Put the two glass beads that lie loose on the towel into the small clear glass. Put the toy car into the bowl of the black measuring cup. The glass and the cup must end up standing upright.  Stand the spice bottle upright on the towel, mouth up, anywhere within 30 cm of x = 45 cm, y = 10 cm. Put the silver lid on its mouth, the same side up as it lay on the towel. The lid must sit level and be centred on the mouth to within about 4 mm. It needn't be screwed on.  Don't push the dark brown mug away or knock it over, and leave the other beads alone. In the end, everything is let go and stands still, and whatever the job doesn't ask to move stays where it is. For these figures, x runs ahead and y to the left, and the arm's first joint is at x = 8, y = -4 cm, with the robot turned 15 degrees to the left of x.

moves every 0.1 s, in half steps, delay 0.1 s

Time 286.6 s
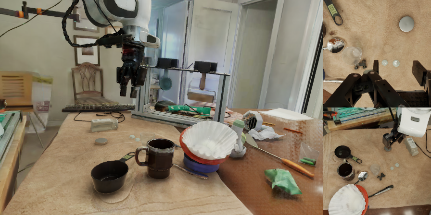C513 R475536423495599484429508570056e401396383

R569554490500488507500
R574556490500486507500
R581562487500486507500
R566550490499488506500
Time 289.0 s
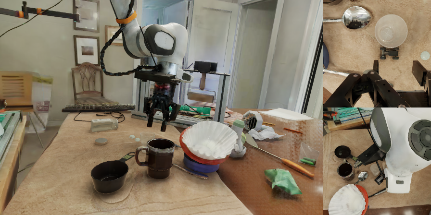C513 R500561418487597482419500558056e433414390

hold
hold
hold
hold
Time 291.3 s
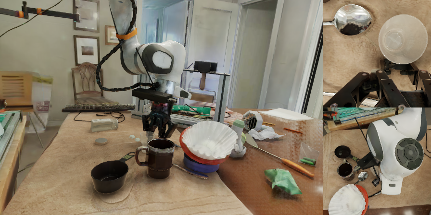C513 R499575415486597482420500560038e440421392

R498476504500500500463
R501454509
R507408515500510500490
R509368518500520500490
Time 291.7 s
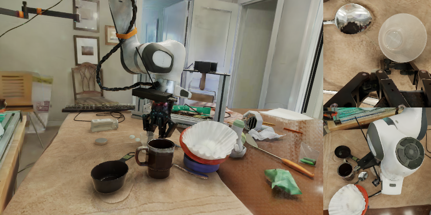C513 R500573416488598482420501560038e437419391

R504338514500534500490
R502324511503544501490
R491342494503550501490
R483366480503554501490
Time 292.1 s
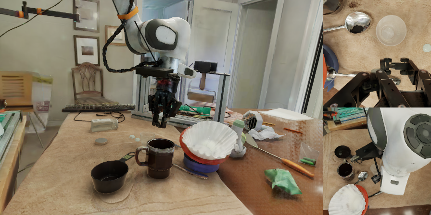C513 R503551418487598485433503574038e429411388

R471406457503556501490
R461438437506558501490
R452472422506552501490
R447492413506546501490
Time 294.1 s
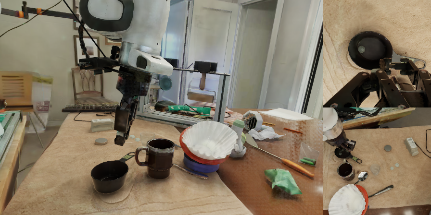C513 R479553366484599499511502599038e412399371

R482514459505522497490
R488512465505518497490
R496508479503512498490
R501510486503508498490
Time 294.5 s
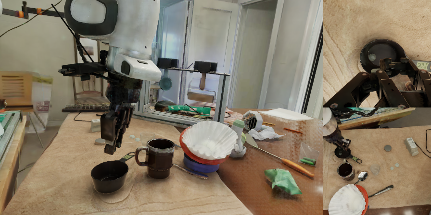C513 R475555361486599501520502598038e412399370

R504514491503504498490
R505518490
R504520488
R504520488
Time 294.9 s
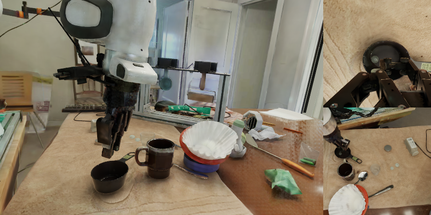C513 R475557360486599501522502598038e413400369

R504520488504502500490
R505516490
R508510490
R509506492
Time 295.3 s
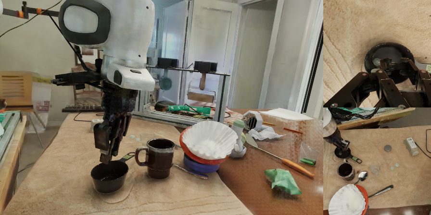C513 R474560359486599502523502597038e415401369

R510502494
R511500495
R511500495
R511500495
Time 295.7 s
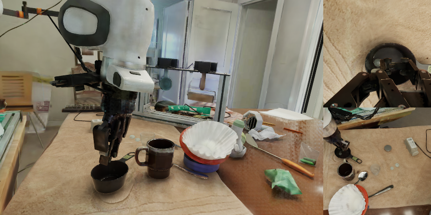C513 R474560359486599502524501597038e416401369

R511500495
R510500496
R507500500
R504500502
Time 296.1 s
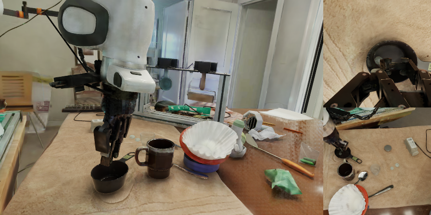C513 R475560358487599503523500597038e416401369

hold
hold
hold
hold
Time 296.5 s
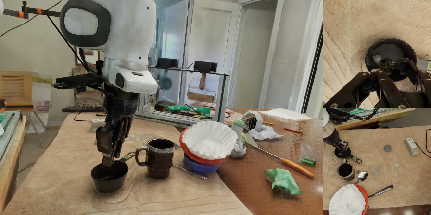C513 R476560358487599503522500597038e416401369

hold
hold
hold
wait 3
R497516499
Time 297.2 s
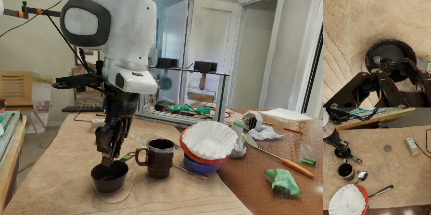C513 R475560358486599504522500597038e417402369

R497534499
R497552499
R499566498
R502564496
R507558496
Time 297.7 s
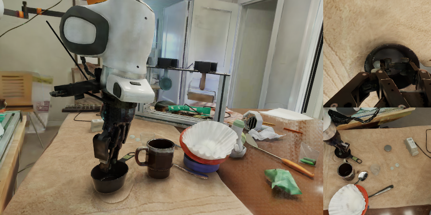C513 R474566359485599504523499597038e421404369

R510540496
R510526496
R510514496
R510508496
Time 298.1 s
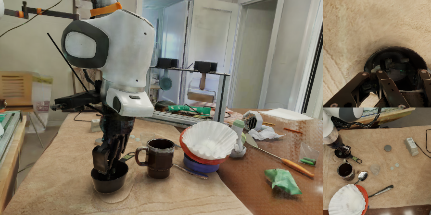C513 R474571358484599504523500597038e426407369

R508506498498500497514
R508506498498500497508
R504506500498500497508
R503506501
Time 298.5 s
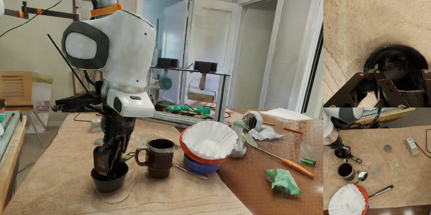C513 R474571358485599504523500597044e426407369

hold
hold
hold
hold
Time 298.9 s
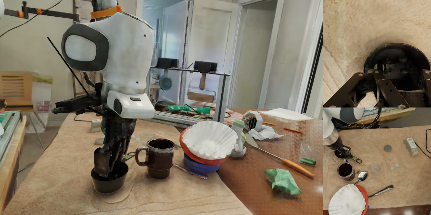C513 R475572358486599503523500597045e427407369

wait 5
R498474501
R498450501
R499406506499504498500
R496366512499508498500
R494352544498514497493
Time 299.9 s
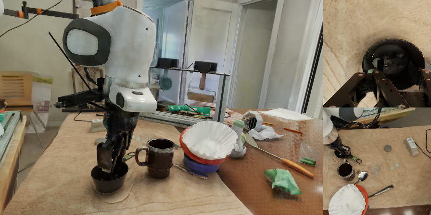C513 R477567358487599503523500597045e423405369

R492354575497518495493
R488398594497516495494
R486440600497514495500
R486476596496512498500
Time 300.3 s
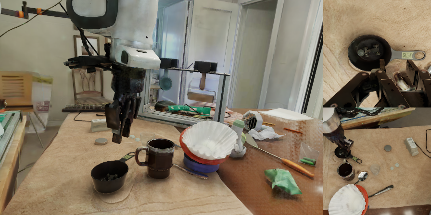C513 R479548372492600504531499595038e407397371

R489494566496510500500
R497504563494510499500
R505510565495510496500
R508514577495510496500
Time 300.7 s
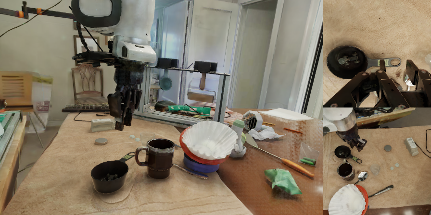C513 R478548384493600503535499594038e404396374

R507516561496508498500
R509518567496510498500
R514518569496510498500
R520520582496512498500
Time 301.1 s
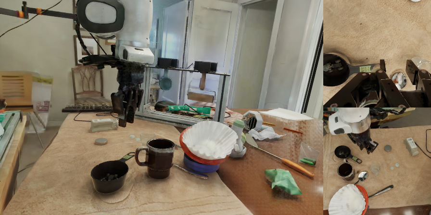C513 R478550395495600503538499592038e406397377

R519516566496508498500
R520520570496508498500
R522522574496508498500
R524522581494510499500
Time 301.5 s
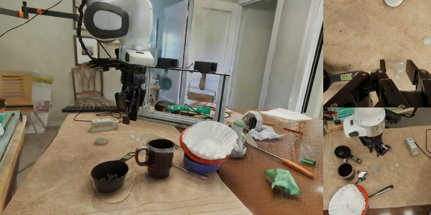C513 R480551406497600503542499591038e409399381

R522520566494508499500
R523528564494508499500
R521532557496508498500
R522534555496508498500
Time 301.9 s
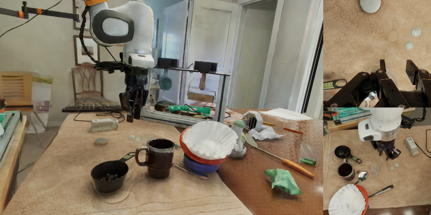C513 R481553416498600502545499589038e412400385

R519534550496506498500
R519530542496506498500
R517522527494504499500
R515522517
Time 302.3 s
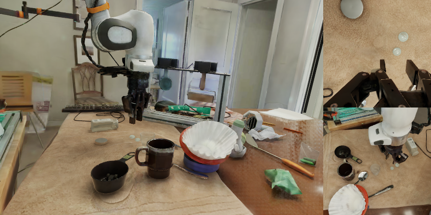C513 R482557424499600502547499588038e416403389

R515524509
R515524505
R514526503
R514526503
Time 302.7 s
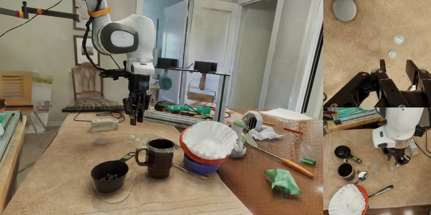C513 R482560426499600501548499588038e419405391

R512526504
R513524502
R512518500
R512512497
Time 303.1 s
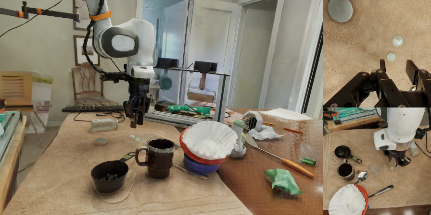C513 R482562428499600501548499588038e421406392

R511508495
R511506495
R509504495
R505504497
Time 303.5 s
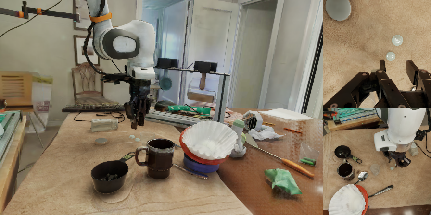C513 R483563427500600500548500588038e422407392

hold
hold
hold
hold
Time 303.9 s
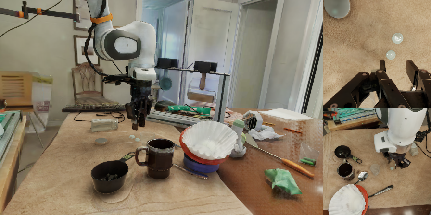C513 R484564427500600500548500588038e423408393

hold
R497520499500502500500
R497544499
R497562499
R501574502
R505564504
R508550505
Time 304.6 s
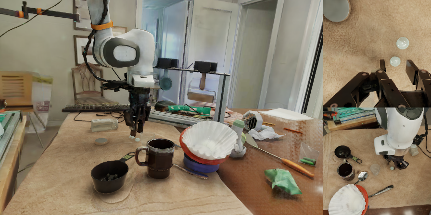C513 R483572427499600499549501587038e427411396

R508530505
R508514505
R508504505
R505502504
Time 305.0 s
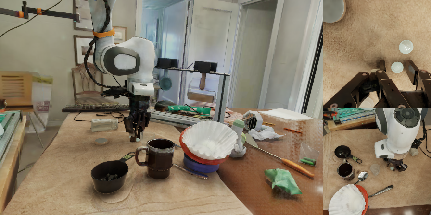C513 R483575427499600499549501587038e430415397

R504502502
hold
R500502500502500499462
R500502500502500499462
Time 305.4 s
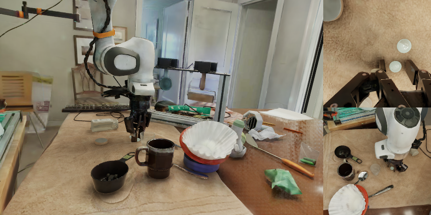C513 R484576427500600500549500587035e430415397

R497502499500500500465
R492496495500500500475
R500500500500500500483
R500500500500500500483
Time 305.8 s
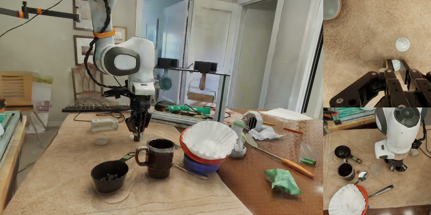C513 R484575427500600500549500587017e430414397

R500500500500500500483
hold
R500474500
R500450500
R502402492
R501360483
R505340450
R507336420
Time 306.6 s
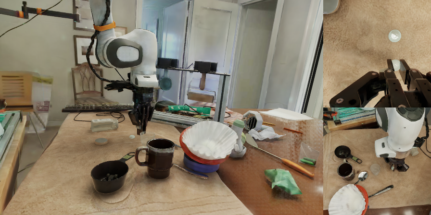C513 R488566428502600500549499587017e426410394

R496380425
R495430419500496504490
R493474424501494506490
R494498429501494506490
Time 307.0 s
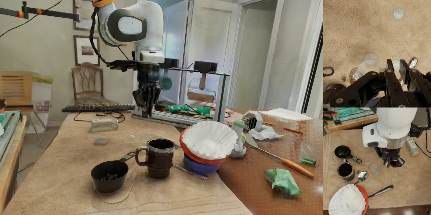C513 R492550419503600499551499586017e415402386

R498504436501494506490
R498502452501494506490
R497508469503494505490
R494514483503494505490
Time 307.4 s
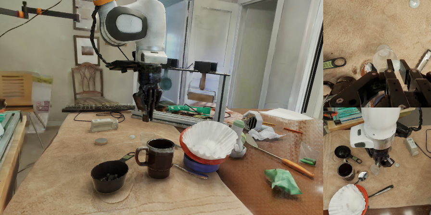C513 R493551410502600499550500586017e415402384

R491520489503496505490
R493520493504496502490
R499520494
R500520493
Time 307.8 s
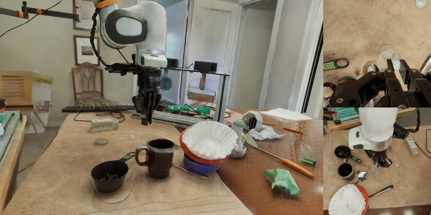C513 R492554409501600498550501587017e417403384

R500518493504496502490
R500512493504496502490
R501506494504496502490
R502500496506496501490
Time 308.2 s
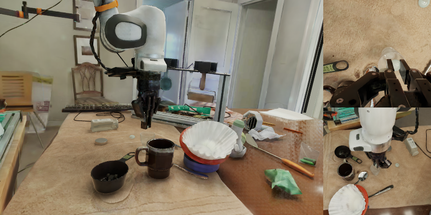C513 R492556408500600498550502587017e419404385

R502498496506496501490
R502498496
R502498496
hold
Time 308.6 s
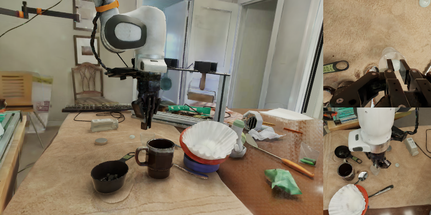C513 R492556407500600499550501587017e419404385

hold
R500498504
R499498506
R499498503
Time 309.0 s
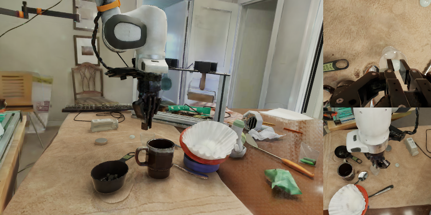C513 R492556407500600500548500587017e419404384

hold
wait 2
R497510499
R497522499
R497528499
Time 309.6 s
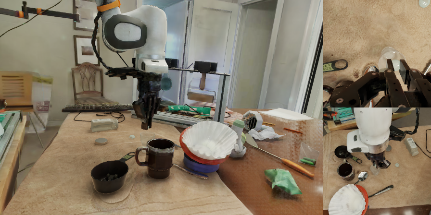C513 R492556408500600500548500588017e420404384

R497532499
R497526499
R498518501
R500510500
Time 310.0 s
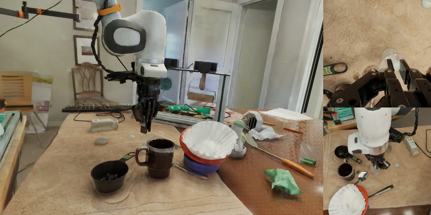C513 R492560407499600500548500587017e422405385

R501506502
R503504501499500498514
R503504501499500498507
R500504500499500498507
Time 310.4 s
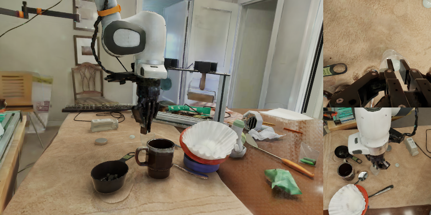C513 R492560407500600500548500587021e422405385

R500504500
hold
hold
hold
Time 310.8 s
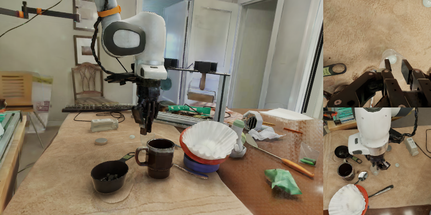C513 R492560407500600500548500587024e422406385

hold
hold
hold
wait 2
R497480499498498501500
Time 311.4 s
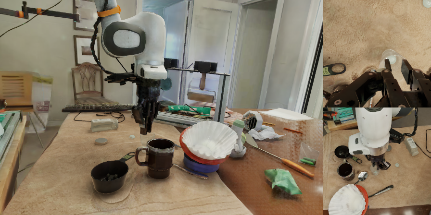C513 R492560408500600500548500588024e422406385

R497458499498496501500
R484440524498482501514
R469424549499470503514
R454444570499466503512
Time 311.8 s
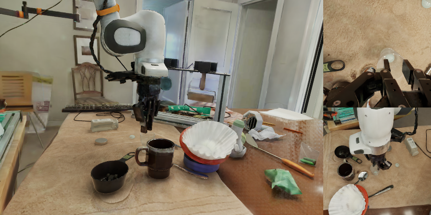C513 R492558409501600499544500590031e421405386

R443470580502468503500
R439496577500470504500
R444516565500474504500
R454522554499478503500
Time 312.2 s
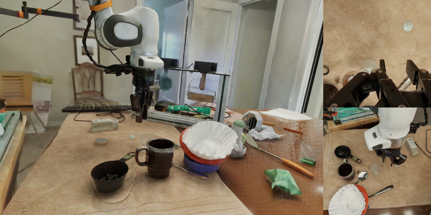C513 R485555423500600500529500596038e416403388

R467526546501482502500
R475526539500486500500
R482522532500488500500
R488514522500492500500
